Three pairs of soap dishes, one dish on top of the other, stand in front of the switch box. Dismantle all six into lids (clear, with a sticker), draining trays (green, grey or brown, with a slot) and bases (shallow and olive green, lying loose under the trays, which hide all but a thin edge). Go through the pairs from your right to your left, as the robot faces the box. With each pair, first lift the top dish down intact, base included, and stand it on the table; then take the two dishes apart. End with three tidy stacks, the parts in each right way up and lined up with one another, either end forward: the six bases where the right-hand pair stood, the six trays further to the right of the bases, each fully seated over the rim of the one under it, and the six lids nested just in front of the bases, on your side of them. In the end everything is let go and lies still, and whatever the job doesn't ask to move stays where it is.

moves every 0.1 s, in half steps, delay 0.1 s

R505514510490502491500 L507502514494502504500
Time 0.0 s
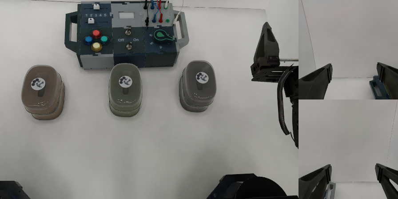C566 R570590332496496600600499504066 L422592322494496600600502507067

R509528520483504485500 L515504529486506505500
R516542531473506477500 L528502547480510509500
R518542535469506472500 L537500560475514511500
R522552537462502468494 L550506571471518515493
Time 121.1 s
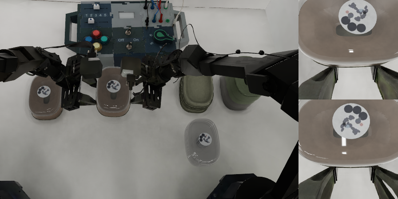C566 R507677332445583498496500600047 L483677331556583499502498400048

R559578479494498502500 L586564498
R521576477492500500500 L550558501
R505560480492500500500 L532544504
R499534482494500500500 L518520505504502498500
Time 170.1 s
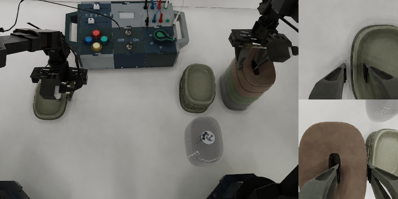C566 R580653346493593465401491495038 L451689333500593464400499499024

L498498506
L498498506
R498504502 L498498504500498500476
R500508500 L500500502500500500476
R500512500 L498500502500500500489
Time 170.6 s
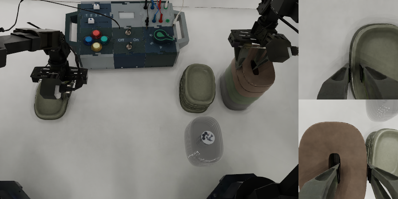C566 R580654346493594465401491495038 L451689334500593464400500500007

R500514498 L498500500500500500494
R500510496498500500514 L500474504500500500494
R500510494496500500510 L504446506500500500494
R500508494498500500506 L535408514
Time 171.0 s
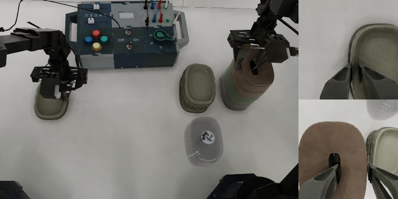C566 R580655347493594466401491495047 L451687334500593463400499500007

R500504494 L567382522
R500502496 L611398516
R500502494 L642420509
R500502494 L660442510
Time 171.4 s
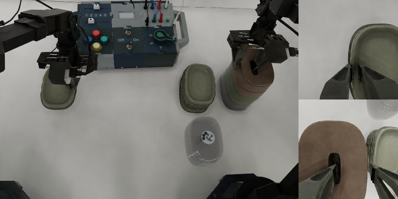C566 R580655347493594466401491495047 L466671337499593464400499499007

R500502494 L665452515
L643468513500478498494
L620476510500456498494
L590478509500430498494
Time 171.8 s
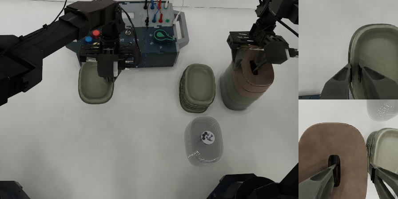C566 R580656346493593465401491495047 L491665339503593464401498487007

L574474508502414498494
L570478508502406498494
L572478508504406496494
L572476506504408494494
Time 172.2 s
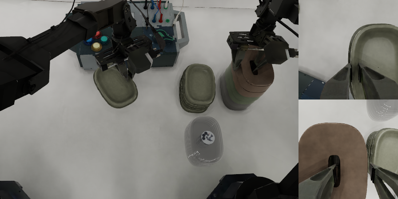C566 R580656346493593465401491495047 L502665341519594471425495434007

L572476506504406494494
L572476504504406496494
L572474506506406496494
L570474506506406496494
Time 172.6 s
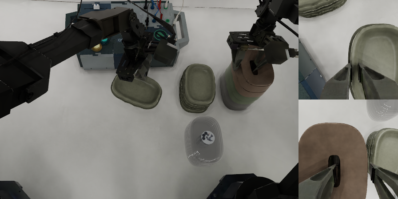C566 R580656346493593465401491495047 L513665342530595488477495403007

L568474508508406496494
L568480510508408496494
L569486512508408496494
L570484510508408496494
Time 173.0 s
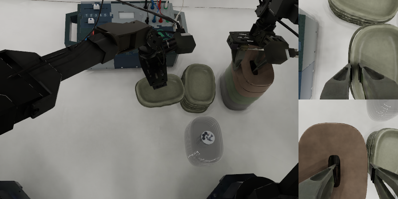C566 R580656346493593465401491495047 L523665344528596509539497408007

L571486512508410498494
L569486512508410498494
L567486512508410500494
L565488511508414500494
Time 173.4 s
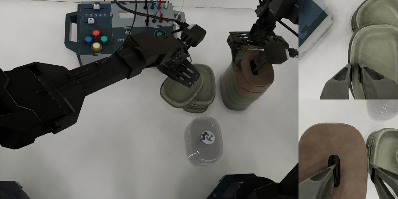C566 R580656346493593465401491495047 L534665345515596525585500448007

L564488509508416500494
L548500506508434500494
L532510502506452500494
L520504503506474498494
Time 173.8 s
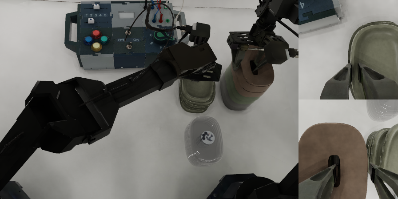C566 R580656346493593465401491495047 L541668345500595531600503491007

L512492505506490496494
L510484505504498496494
L510482505
L510482505
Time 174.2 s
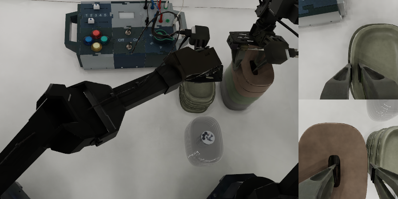C566 R580656346493593465401491495047 L541669345498595531600504495007

L510482505504500496494
L508484502
L506488500
L506488500
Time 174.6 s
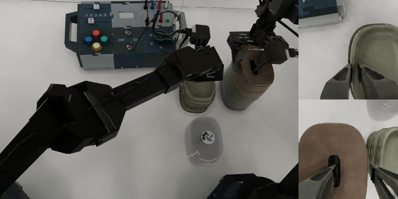C566 R580656346493593465401491495047 L542669346499595532600503496007

L504488500
L504490500
L502490500
L502492500
L500492502
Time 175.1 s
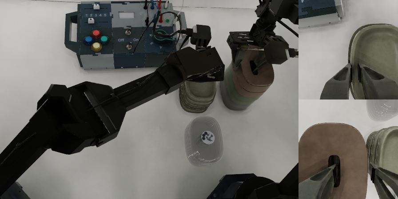C566 R580656346493593465401491495047 L542668346499595532600503495007

L500494502
hold
hold
hold
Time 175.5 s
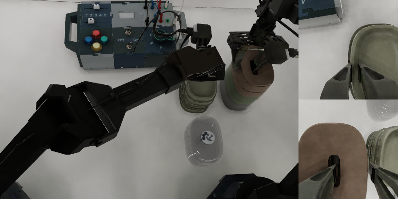C566 R580656346493593465401491495047 L543667346499594533600502495007

hold
R500496502 L502512502
R500490502 L506522504500502500494
R500474506 L504522502
R501458510 L500524500
R501444512 L496526498
R500440508 L496526498
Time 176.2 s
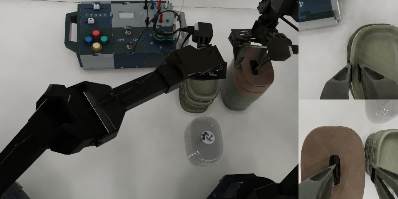C566 R580650346493593463401491494047 L544666347501594534600500495007

R500456506 L496528498
R500476502 L496528498
R500488504 L496522498
R500492504 L498514500
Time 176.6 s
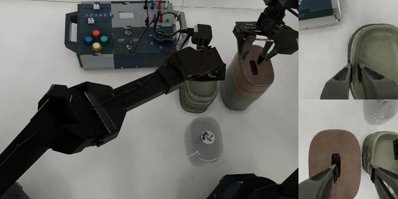C566 R580645346493593464401491494047 L543669346500594533600501495007

R498496504 L498510500500500502518
R500496504 L498506500500500502518
R500496504 L500502500500500500514
R500496504
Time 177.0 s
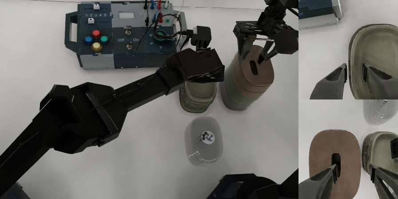C566 R580645346493593464401491494047 L543670346500594533600502495023

R500498504
R500498504
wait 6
R498516500496502498500
R498532502492504496500
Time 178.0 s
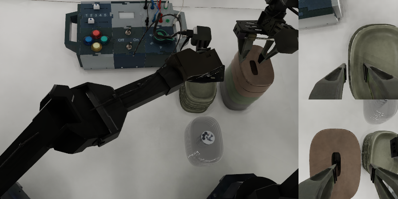C566 R580645346493593465401491495047 L543670346500594533600502495024

R498542502492502496500
R496550500494500498500
R498538498
R498528494
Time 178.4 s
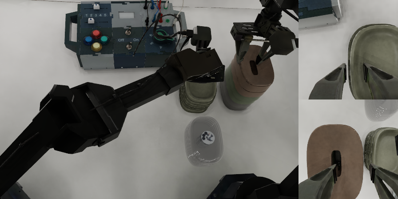C566 R580649348495594465400493496047 L543670346500594533600502495024

R497520490494500500500
R497520488492500500500
R497518490492498500500
R496514492
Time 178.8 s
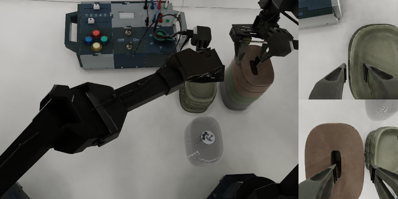C566 R580651347495593464400493496047 L543670346500594533600502495024

R498518494
R500524496
R500520498500500502481
R500512500500500502481
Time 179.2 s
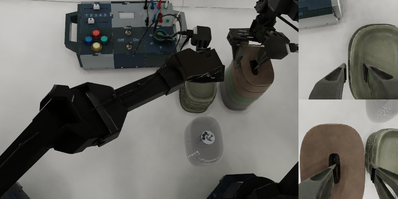C566 R580654346495592462400493496040 L543670346500594533600502495024

R502506500500500500489
R502504498500500500491
R502500498500500502491
R500496500502500502491
R502492500
R502488500504500502490
R502488500
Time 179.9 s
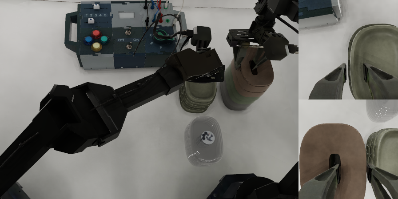C566 R580654346495593462400493496038 L543670346500594533600502495024

R502488500506500504490
R502480502
R504470506
R506454508
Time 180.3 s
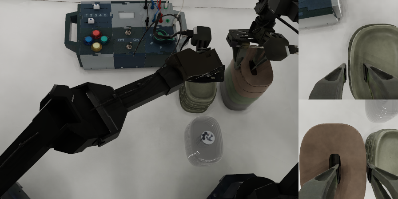C566 R579653346494592462400491495038 L543670346500594533600502495024

R507440514
R506452546506502500490
R504472576506502498490
R501510564
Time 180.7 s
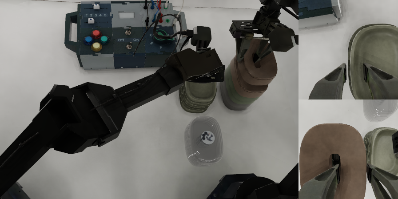C566 R579647352494593464400491495038 L543670346500594533600502495024

R502534538
R499526520
R499508512
R500496508
